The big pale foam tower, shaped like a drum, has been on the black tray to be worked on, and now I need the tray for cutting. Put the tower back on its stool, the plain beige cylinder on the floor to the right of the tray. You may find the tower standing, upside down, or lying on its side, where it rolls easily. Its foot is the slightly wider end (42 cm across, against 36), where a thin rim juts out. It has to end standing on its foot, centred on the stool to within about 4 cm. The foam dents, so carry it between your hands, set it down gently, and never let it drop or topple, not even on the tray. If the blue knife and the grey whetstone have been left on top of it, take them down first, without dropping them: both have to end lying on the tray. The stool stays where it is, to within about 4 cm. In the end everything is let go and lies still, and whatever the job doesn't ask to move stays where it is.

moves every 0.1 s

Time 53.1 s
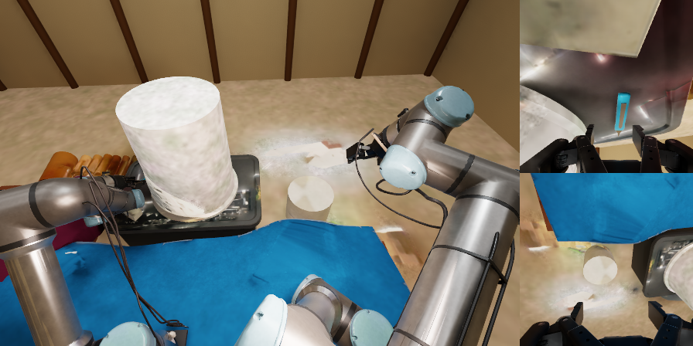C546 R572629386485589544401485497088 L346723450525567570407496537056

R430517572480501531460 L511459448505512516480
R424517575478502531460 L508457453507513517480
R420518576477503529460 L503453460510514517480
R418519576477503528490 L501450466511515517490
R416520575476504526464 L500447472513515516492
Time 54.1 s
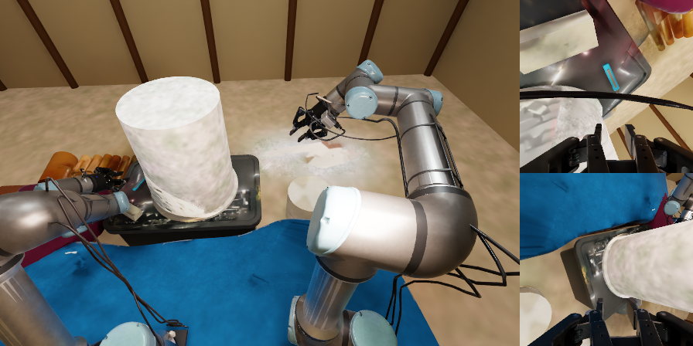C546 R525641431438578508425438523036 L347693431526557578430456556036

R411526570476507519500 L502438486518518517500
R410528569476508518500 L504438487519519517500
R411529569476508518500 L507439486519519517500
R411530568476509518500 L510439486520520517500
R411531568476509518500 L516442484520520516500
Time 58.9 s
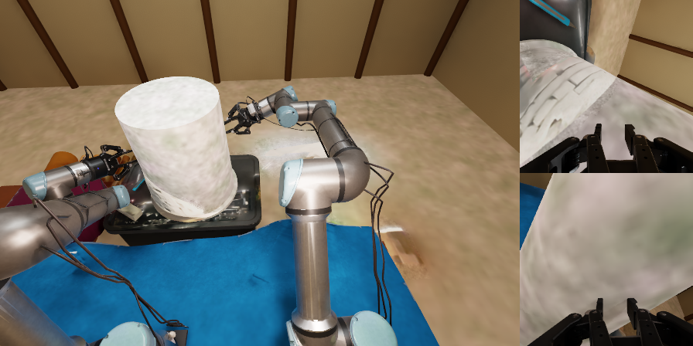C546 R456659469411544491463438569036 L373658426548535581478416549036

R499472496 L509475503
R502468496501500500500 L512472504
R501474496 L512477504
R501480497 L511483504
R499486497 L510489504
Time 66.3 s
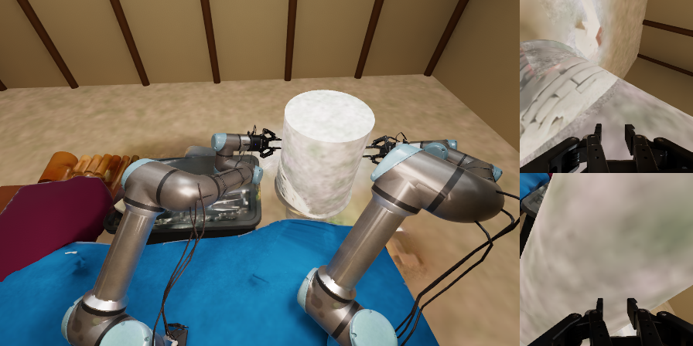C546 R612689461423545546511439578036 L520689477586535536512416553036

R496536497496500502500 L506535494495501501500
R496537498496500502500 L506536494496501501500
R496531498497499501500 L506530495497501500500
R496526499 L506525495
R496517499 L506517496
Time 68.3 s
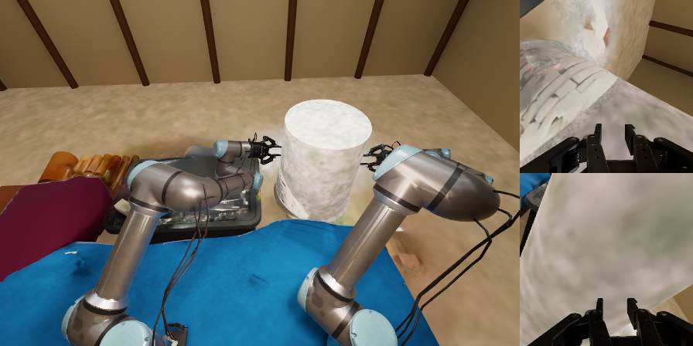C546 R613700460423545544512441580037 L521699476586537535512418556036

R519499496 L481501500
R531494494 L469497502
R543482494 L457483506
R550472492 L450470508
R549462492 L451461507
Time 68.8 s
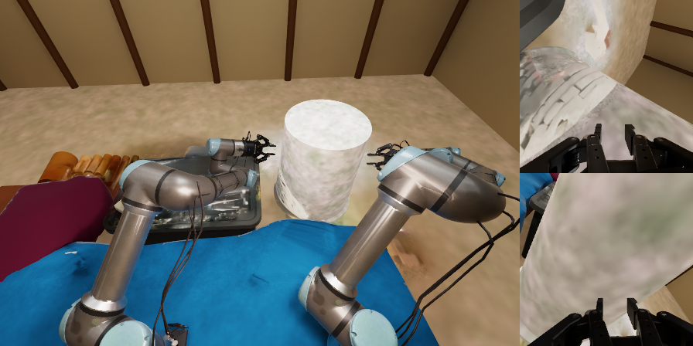C546 R622697459422545543511442581036 L512696476586537534513418556036

R547456493 L453455507
R538457494 L462457505
R530461495 L469461504
R520472496 L479472503
R513482497 L487482502
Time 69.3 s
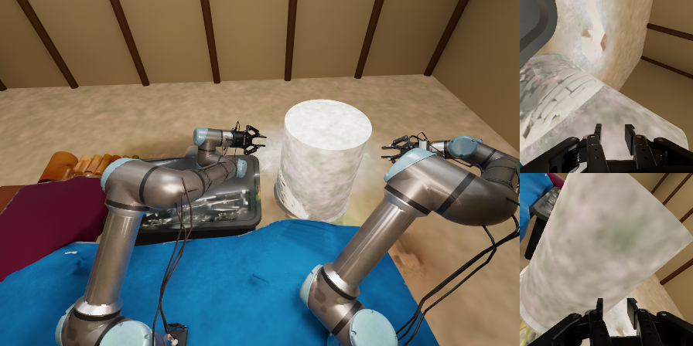C546 R632685457422545543511442581036 L501685478586537534513418556036

R507491498 L493490501
R504496499 L496494501
R502498499 L498497501
L498498501
hold
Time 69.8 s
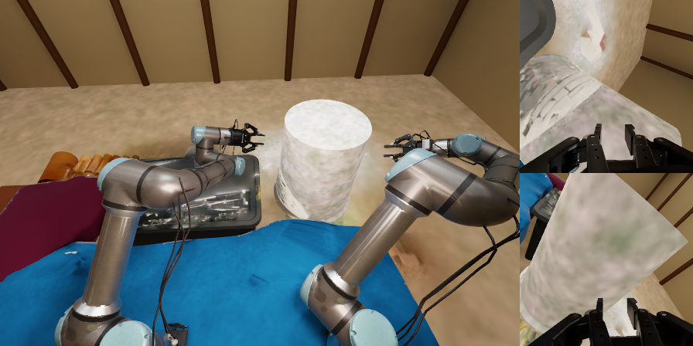C546 R634684456422545543511442581036 L500683478586537534513418556036

hold
hold
hold
hold
hold
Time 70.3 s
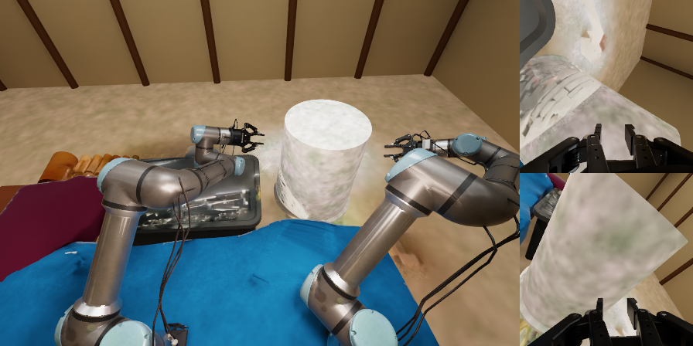C546 R634684456422545543511442581036 L500682478586537534513418556036

hold
hold
hold
hold
hold
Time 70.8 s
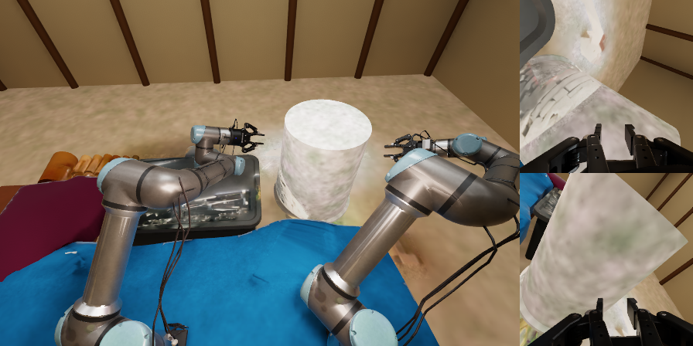C546 R634684456422545543511442581036 L500682478586537534513418556036

hold
hold
hold
hold
hold
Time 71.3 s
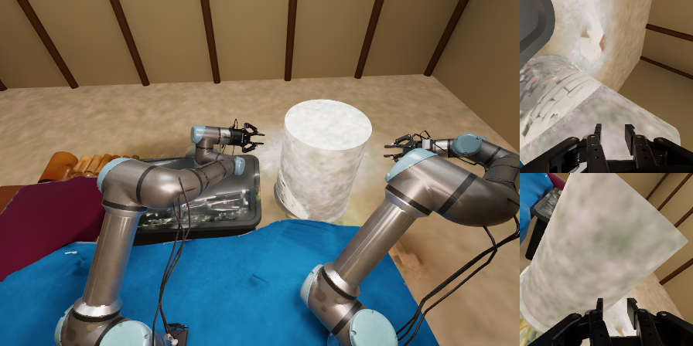C546 R634684456422545543511442581036 L500682478586537534513418556036

done
